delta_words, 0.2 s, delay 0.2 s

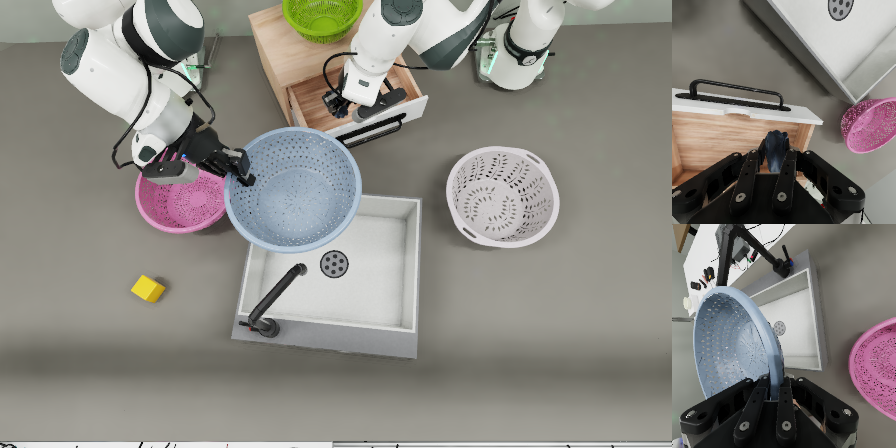R -207 726 360, 49 86 -16, -83 52 22, 12. L -20 801 586, -31 94 15, -81 -17 -57, 34. Camera 1026, -3 94 34, 100 4 0

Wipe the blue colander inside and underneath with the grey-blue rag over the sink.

R down 1 near 2 tipaway 0 close 12 L right 40 down 5 away 60 tipnear 9 cw 4 tipright 16 close 34
